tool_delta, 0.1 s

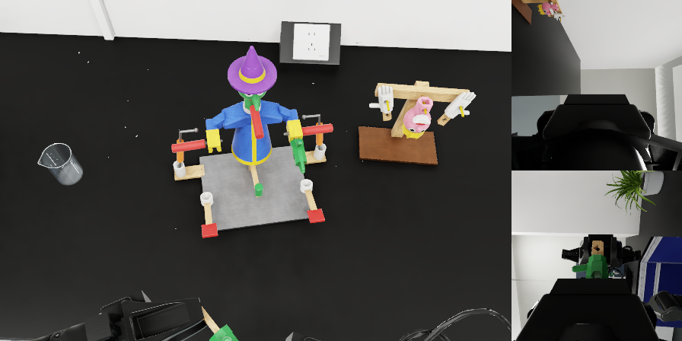R -7 456 39, -98 -7 18, -7 100 2, 26. L -59 456 87, 94 1 33, 1 -100 -2, 34. Camera 824, 1 87 49, 100 -1 0

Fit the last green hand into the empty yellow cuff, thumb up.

R524514505498506501474 L496501480500498501502
